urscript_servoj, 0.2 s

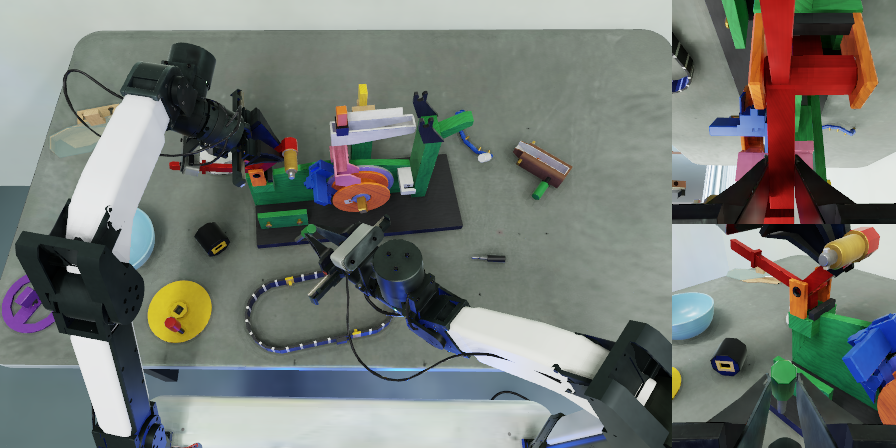R joints 50 92 43 34 0 2, 306 53 158, 62 74 -28, 76 -65 -5, 15. L joints -11 119 117 -71 42 -112, 431 113 191, 8 -69 -72, 99 12 -1, 14. Camera -2 7 851, 43 2 -90, 2 -100 -1
servoj([0.8757, 1.5989, 0.7423, 0.5968, 0.0020, 0.0304]) # right
rq_move(213) # right
servoj([-0.1867, 2.0692, 2.0381, -1.2465, 0.7286, -1.9550]) # left
rq_move(215) # left

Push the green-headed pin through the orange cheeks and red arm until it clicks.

servoj([0.9102, 1.6656, 0.7569, 0.7331, 0.0335, -0.1510]) # right
rq_move(255) # right
rq_move(255) # left
